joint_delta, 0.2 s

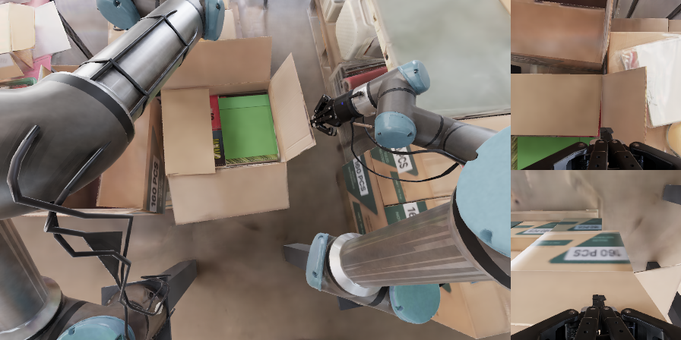R joints 64 -77 131 -134 -61 -118, 463 -243 438, 8 49 -87, -100 4 -7, 0. L joints 67 -51 76 -114 -90 67, 713 145 490, -1 0 -100, 100 1 -1, 0. Camera 168 46 1150, 23 -13 -97, -15 -98 10

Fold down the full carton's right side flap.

R739497448459307746499 L530611305582503530499
